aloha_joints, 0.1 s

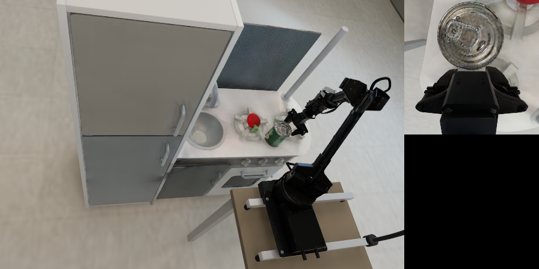R joints -33 38 16 9 38 -148, 281 -171 61, -2 11 -99, 96 29 1, 41. Camera -203 501 898, 45 -32 -83, -15 -95 28
[-0.584, 0.657, 0.285, 0.159, 0.662, -2.583, 0.76]

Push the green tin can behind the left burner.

[-0.554, 0.699, 0.226, 0.144, 0.722, -2.720, 0.75]
